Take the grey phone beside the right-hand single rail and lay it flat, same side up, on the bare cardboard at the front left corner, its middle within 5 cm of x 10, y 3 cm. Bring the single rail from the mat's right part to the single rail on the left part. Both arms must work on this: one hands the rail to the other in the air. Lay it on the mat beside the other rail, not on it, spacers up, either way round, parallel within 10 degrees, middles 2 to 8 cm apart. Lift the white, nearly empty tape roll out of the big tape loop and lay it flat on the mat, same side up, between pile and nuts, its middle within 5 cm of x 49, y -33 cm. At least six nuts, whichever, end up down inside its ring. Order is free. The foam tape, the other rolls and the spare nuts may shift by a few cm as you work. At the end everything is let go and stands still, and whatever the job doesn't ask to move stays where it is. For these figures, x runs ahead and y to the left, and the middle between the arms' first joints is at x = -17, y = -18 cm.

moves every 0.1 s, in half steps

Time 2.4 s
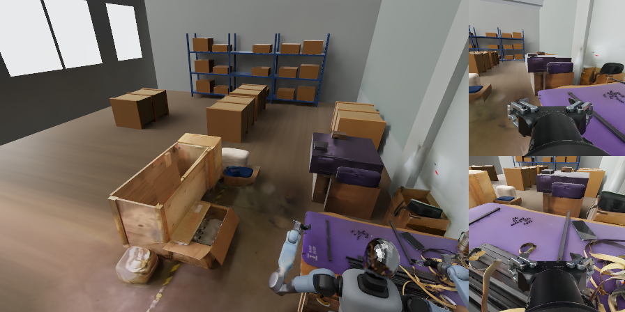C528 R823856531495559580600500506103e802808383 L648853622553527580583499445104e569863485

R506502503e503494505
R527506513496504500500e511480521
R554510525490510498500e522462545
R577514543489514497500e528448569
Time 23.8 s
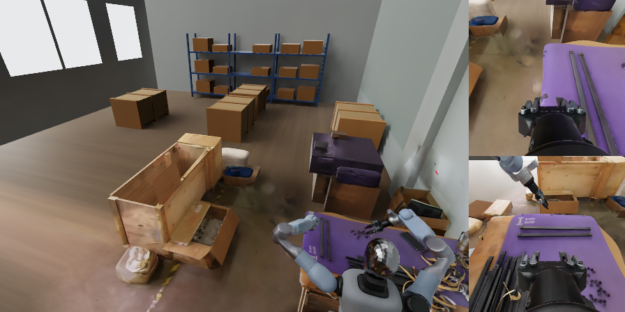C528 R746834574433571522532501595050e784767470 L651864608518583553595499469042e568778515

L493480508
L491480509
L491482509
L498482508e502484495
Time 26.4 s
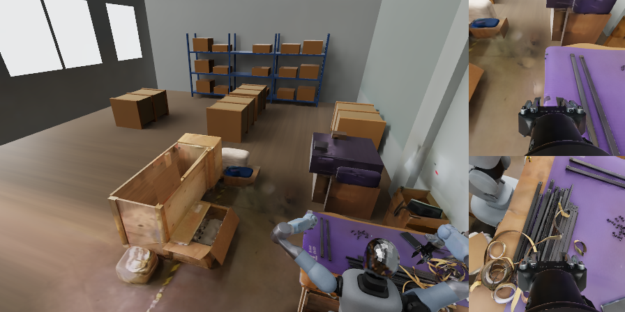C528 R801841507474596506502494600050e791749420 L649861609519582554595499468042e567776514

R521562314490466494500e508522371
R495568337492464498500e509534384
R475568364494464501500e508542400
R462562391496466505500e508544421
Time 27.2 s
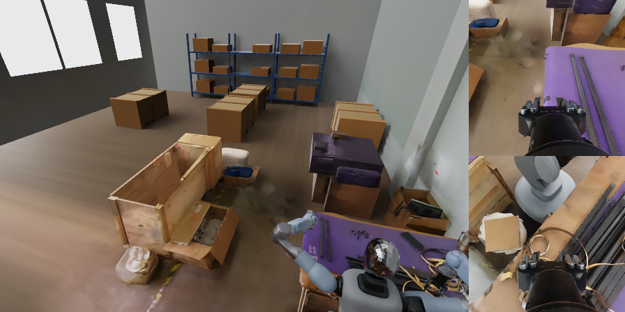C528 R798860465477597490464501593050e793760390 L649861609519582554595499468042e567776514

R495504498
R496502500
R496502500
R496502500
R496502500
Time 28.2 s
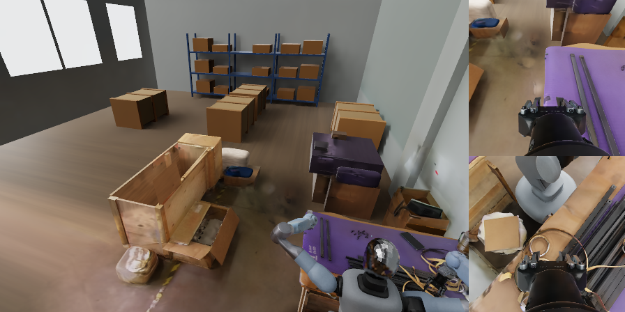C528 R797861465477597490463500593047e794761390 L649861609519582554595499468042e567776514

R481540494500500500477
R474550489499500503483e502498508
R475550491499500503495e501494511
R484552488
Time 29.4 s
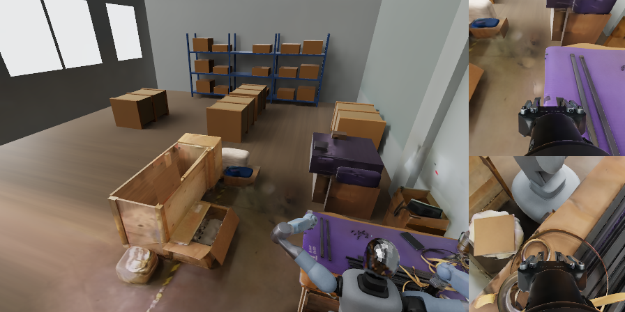C528 R791884463475596490463500593027e799770392 L649861609519582554595499468042e567776514

R503516501
R504516500
R504516500
R503514501
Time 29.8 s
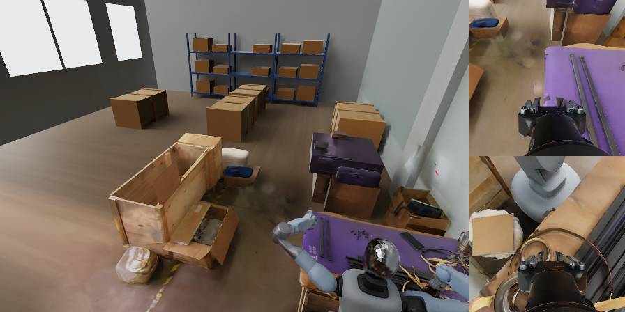C528 R791887463475596490463500593027e800772392 L649861609519582554595499468042e567776514

R503508501
hold
R505500502
R504500500
R504500500
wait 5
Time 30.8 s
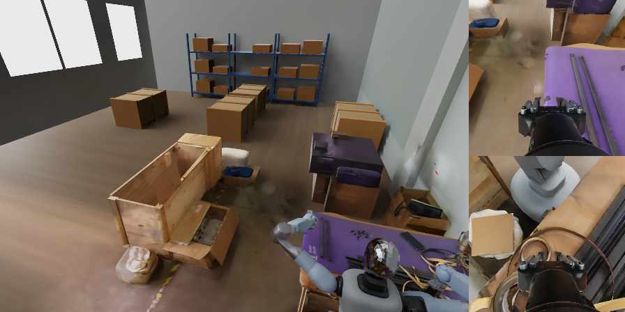C528 R791888463475596490463500593027e800772392 L649861609519582554595499468042e567776514

hold
R500500500499500498473
R500500500499500498473
R496498502500500500483
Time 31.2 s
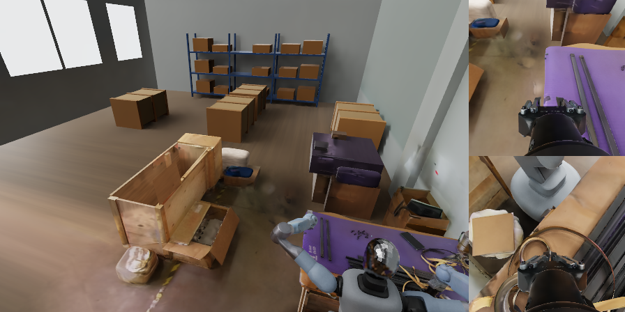C528 R792888463476597490464501593005e800772392 L649861609519582554595499468042e567776514

hold
hold
hold
R489492508
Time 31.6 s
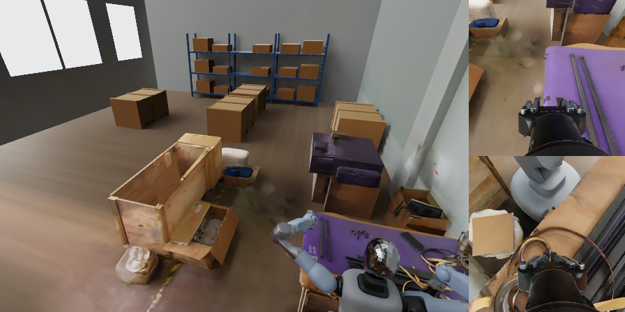C528 R791887463476597490464501593005e800772392 L649861609519582554595499468042e567776514

R476484515
R482446512
R491412505
R507394505
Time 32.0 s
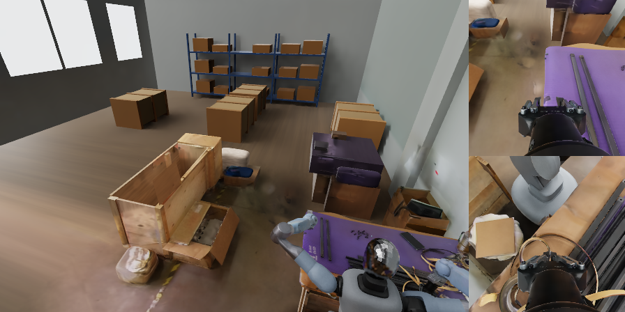C528 R788875465475596489464501593005e796765392 L649861609519582554595499468042e567776514

R504396503e454420495
R505396502e449418498
R510396502
R508438502
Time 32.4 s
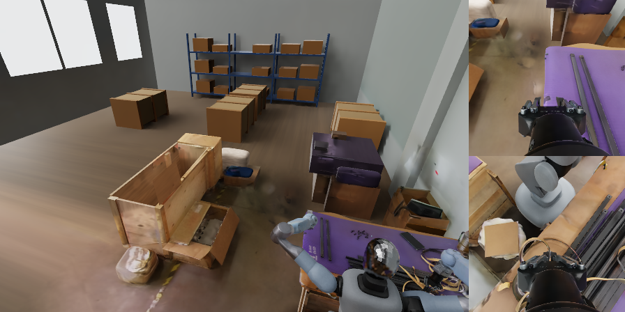C528 R788855465476596489463501593005e788752391 L649861609519582554595499468042e567776514

R507480505
hold
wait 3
R504496507500504500496e499498503
R510490524501516502496e495486516
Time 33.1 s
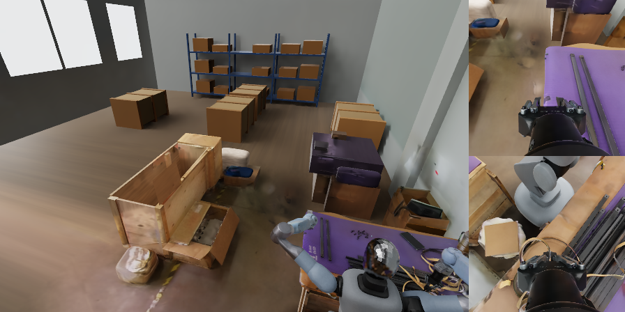C528 R788853466475596491466500594005e787750392 L649861609519582554595499468042e567776514

R522480550502532499496e490472537
R538472580503546496496e485458558
R548466611504554495496e482452582
R558464639507562492496e480454603
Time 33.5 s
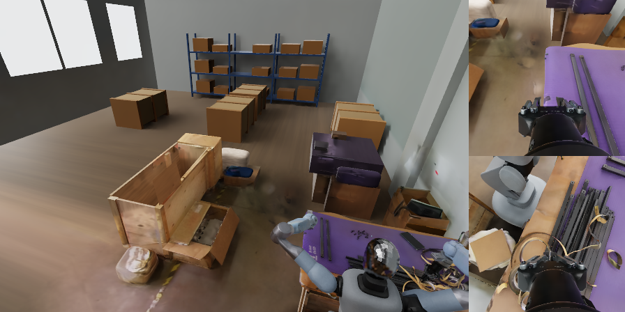C528 R793849481474597500494499600005e785743402 L649861609519582554595499468042e567776514

R563466670508566489496e478460625
R559472695510564490496e476472646
R545486716512562489496e474488664
R526504727511560492496e470510673
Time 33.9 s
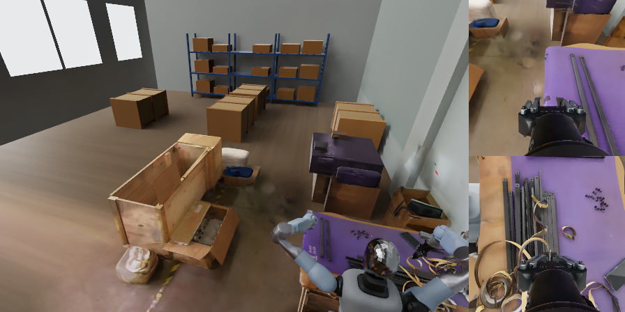C528 R803843526485597520545489588005e779738434 L649861609519582554595499468042e567776514

R495526729510554497496e467534676
R466550717507548501496e467556672
R437574697505542504496e464574658
R411590670500538509496e463586642
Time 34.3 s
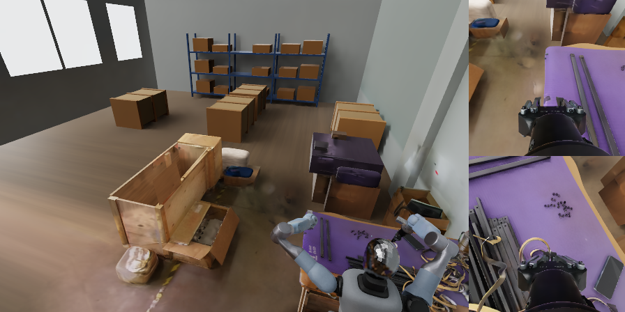C528 R794854568491596528573487567005e772749466 L649861609519582554595499468042e567776514

R399600638496534514496e461592623
R395596608495528516496e462590599
R404586576494522514496e468578576
R424568549495516512496e475560552
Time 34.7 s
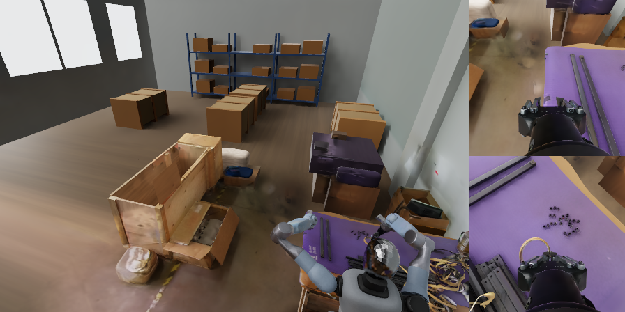C528 R773873587486596526586499552005e765765485 L649861609519582554595499468042e567776514

R453540527497510506496e484536529
R486514512e492514511
R498500505
hold
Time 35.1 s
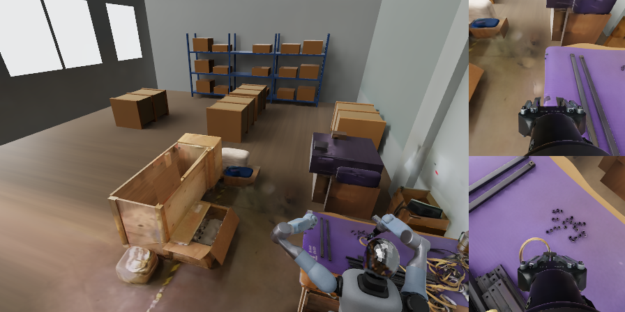C528 R769876589485596525587501549005e763769488 L649861609519582554595499468042e567776514

hold
hold
R500516500
R500532500
R499540498
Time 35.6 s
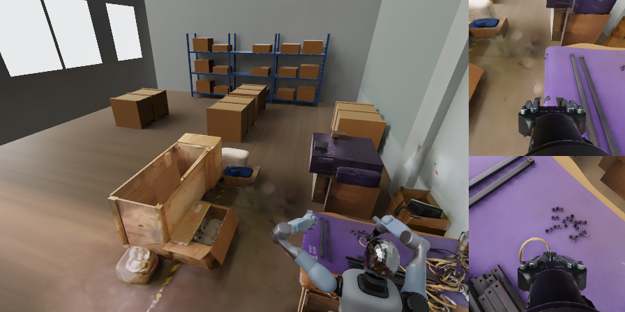C528 R770880589485596525587500549005e764770489 L649861609519582554595499468042e567776514

R498534501
R499526503
R499514503
R498510501
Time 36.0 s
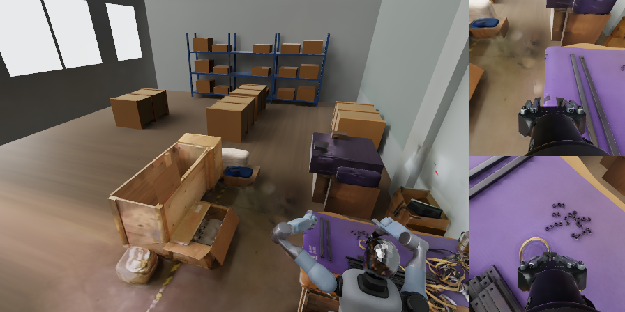C528 R770885589485596525587501549005e764773490 L649861609519582554595499468042e567776514

R497510504
R498514501
R498514501
R499514503
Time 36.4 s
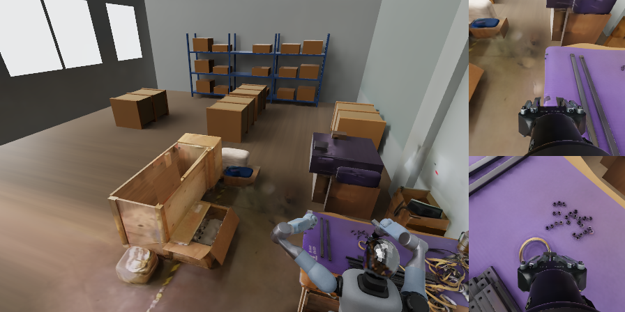C528 R770887589485596525587501549005e764774491 L649861609519582554595499468042e567776514

R499512503
R498506501
hold
R496498502
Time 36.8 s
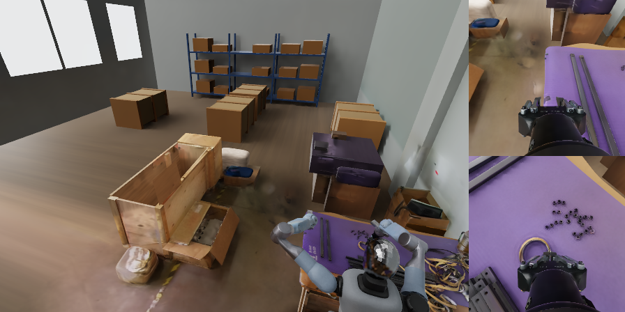C528 R770889589485596525587500549005e764775491 L649861609519582554595499468042e567776514

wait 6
R500500500500500500518
R500500500500500500518
R500500500500500500515
R500500500500500500505
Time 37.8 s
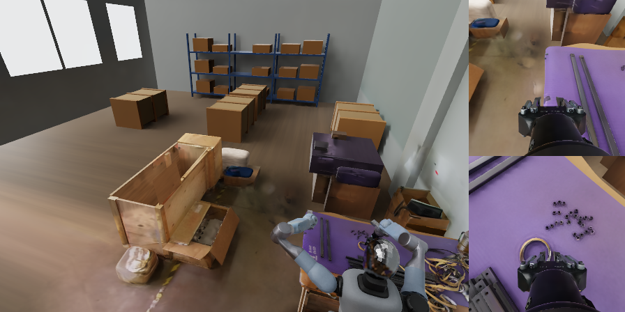C528 R769888590485596525587500549021e764775491 L649861609519582554595499468042e567776514

hold
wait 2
R500476500
R500452500
R500452509504512500500
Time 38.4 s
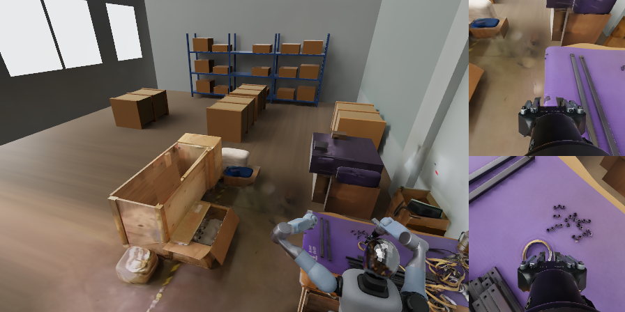C528 R769882590485595527588500548021e764772490 L649861609519582554595499468042e567776514

R496470514509522500500
R486494512510528502500
R483502511510532502500
R483508511510532502500e498482492
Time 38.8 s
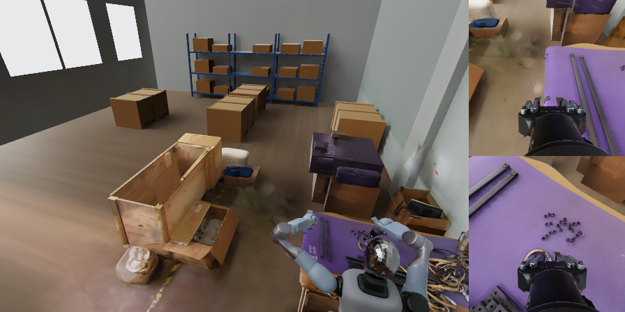C528 R767880595491592537596498528022e766768487 L649861609519582554595499468042e567776514

R483508511510530502500e493484495
R487510514512530501500
R484510513512532501500
R483510511510532502500
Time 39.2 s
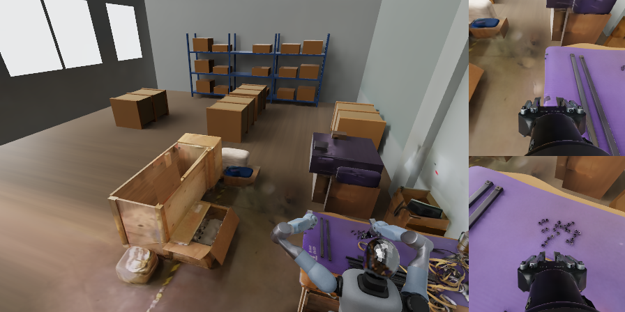C528 R765881599501589546600497504022e765766486 L649861609519582554595499468042e567776514

R482508514512530501500
R483508516512530501500
R482510514510532502500e520530503
R483514516510532502500e525542505
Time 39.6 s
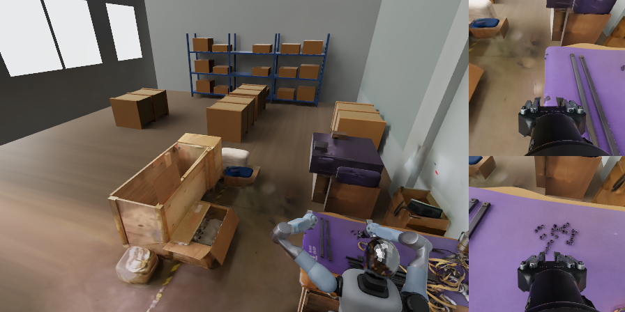C528 R762882603513584553598498480022e765769487 L649861609519582554595499468042e567776514

R479520516512530505500
R486516508508516502500
R493518499e521532500
R504518498500502500500e531540495
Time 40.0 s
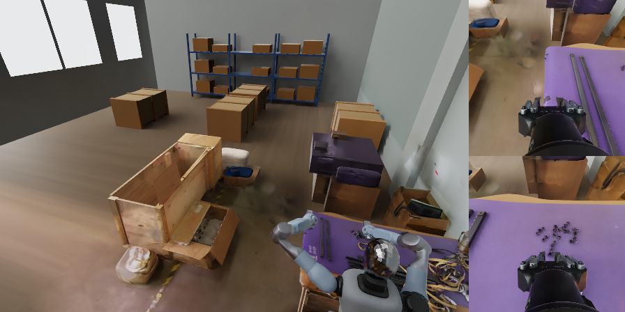C528 R760884604517582555595500470022e768775488 L649861609519582554595499468042e567776514

R501524497
R501518502
R505514502500502500500e521536498
R504514503e527542495
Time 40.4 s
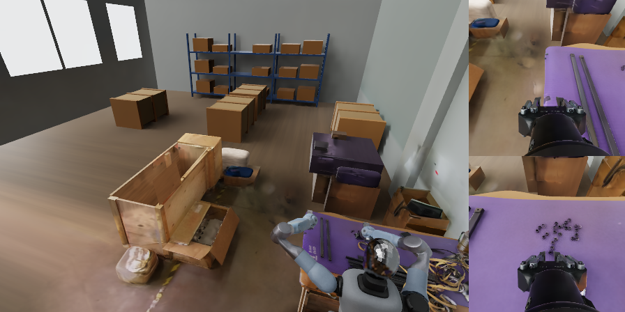C528 R759887604517582555595500470022e771780488 L649861609519582554595499468042e567776514

R504516500501504502500
R504508500
R505506497
R504506495
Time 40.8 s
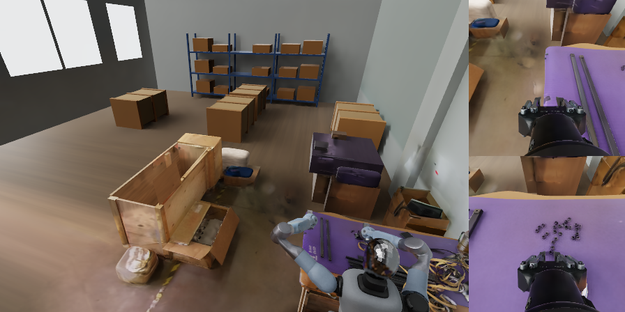C528 R759888605517581555595501468022e773783488 L649861609519582554595499468042e567776514

R504506495
R505506497
R505506497
R504506495
R504506495
R503506496
R503506496
R503506496
R503506496
R503506496
R503506496
R503506496
R503506496
R503506496497500499478
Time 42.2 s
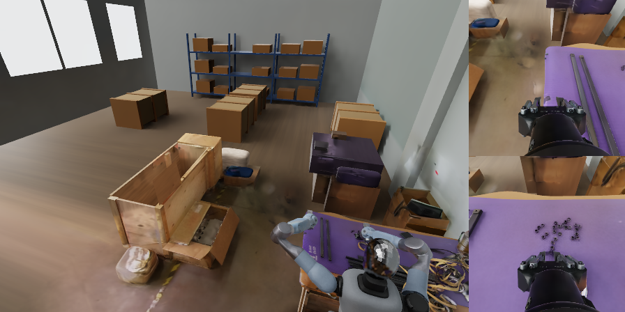C528 R760888605517581555595501468018e773783488 L649861609519582554595499468042e567776514

R503506496497500499478
R501504497499500498487
R501504497500500500491
R499504498500500500491
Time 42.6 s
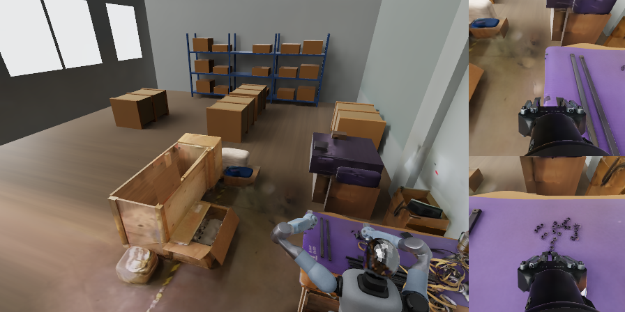C528 R760889605518581555595501468010e773783488 L649861609519582554595499468042e567776514

R499504498498500501491
R499480498
R499456498
R500446487502496499491
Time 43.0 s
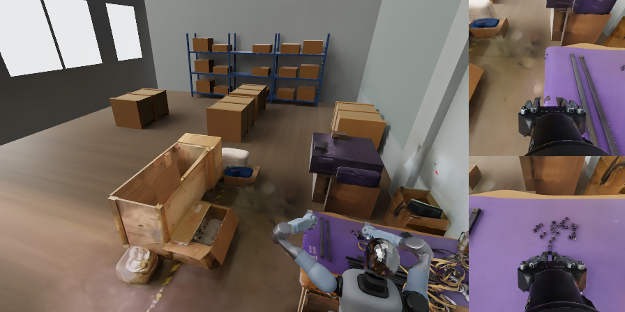C528 R761885603518583554595500468010e774781486 L649861609519582554595499468042e567776514

R498448476504494500491e543486461
R500470457503492501491e552494452
R494484451502490504491
R489488472501492502491
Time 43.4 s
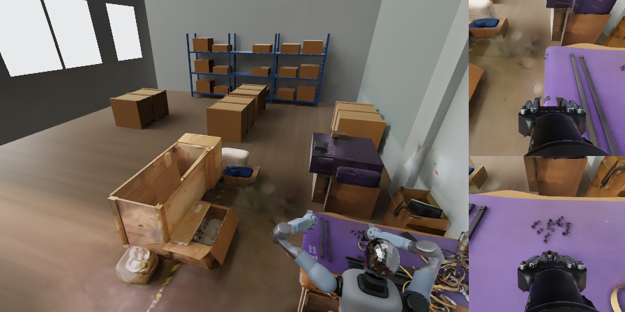C528 R762881595515582555596500473010e782779478 L649861609519582554595499468042e567776514

R493496479500494500491
R495502478502492499491
R500504475503494501491
R496508488
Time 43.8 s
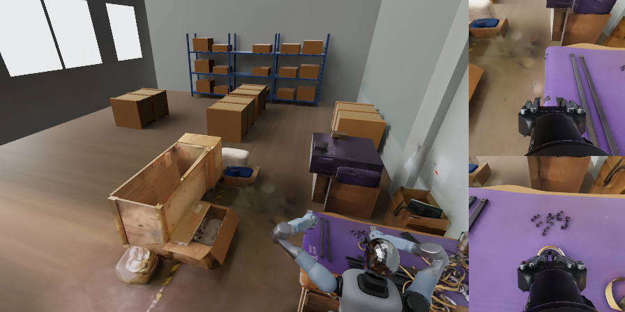C528 R762884589514582555597500476010e785779475 L649861609519582554595499468042e567776514

R493508504
R494508506
R498506508
R498504510
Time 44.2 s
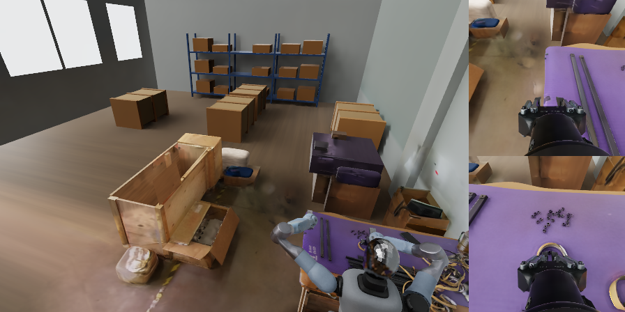C528 R762887589513582555597500477010e786780475 L649861609519582554595499468042e567776514

R498504508
R498504508
R498498510
R498492510
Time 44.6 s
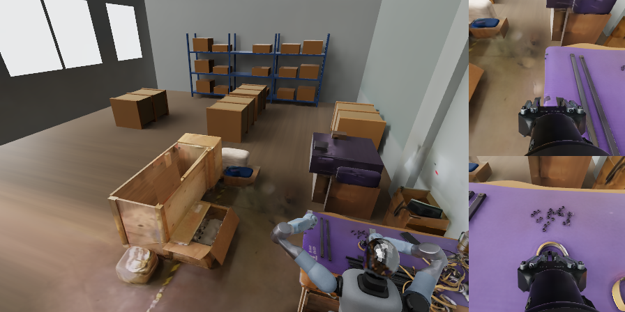C528 R762889589513582556597500477010e785781476 L649861609519582554595499468042e567776514

R498492508
R497492506
R497492506
R498494505
R498494505
R500494504
R499496503
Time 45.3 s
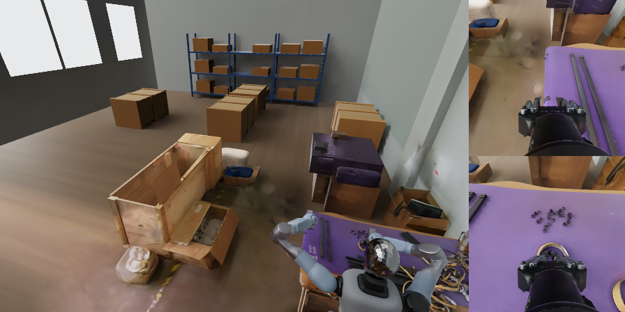C528 R762888590513582556597501477010e785781476 L649861609519582554595499468042e567776514

hold
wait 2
R500474500500500500514
R500450500500500500513
R500454521500500500511
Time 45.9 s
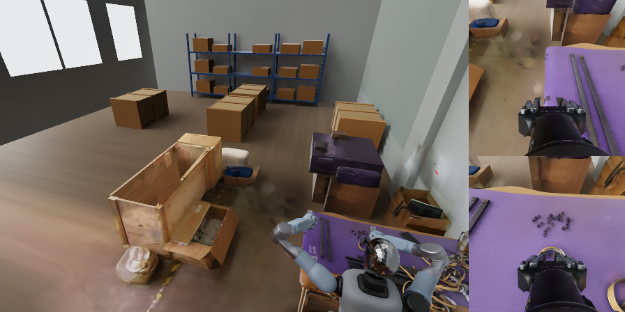C528 R762883590513582556597500477019e785779475 L649861609519582554595499468042e567776514

R501476536
R502496551
R507506555
R506510533
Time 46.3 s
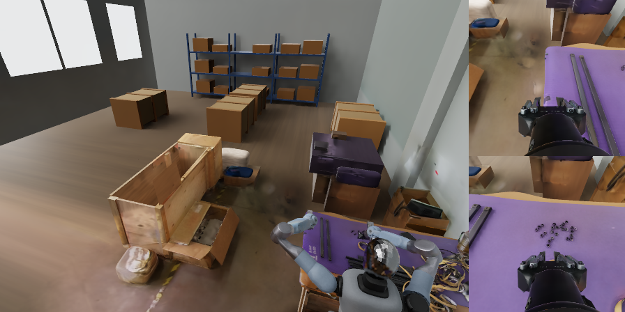C528 R761881600513582556597500477021e780780481 L649861609519582554595499468042e567776514

R507510530
R504512534
R503514535
R506508520
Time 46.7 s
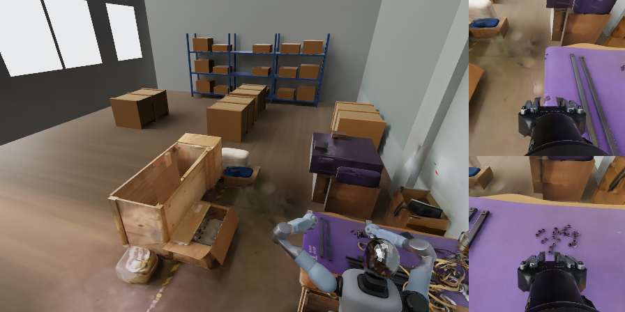C528 R762883606513582556597500477021e777783485 L649861609519582554595499468042e567776514

R506514508
R501520502
R500522500
R502520499
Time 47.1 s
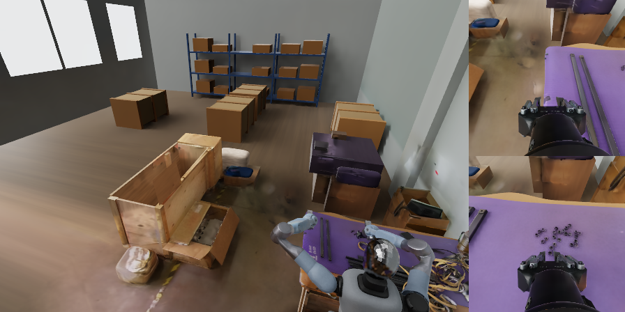C528 R762885607513582556597501477021e776785486 L649861609519582554595499468042e567776514

R504518500
R503520501
R503520501
R502514499
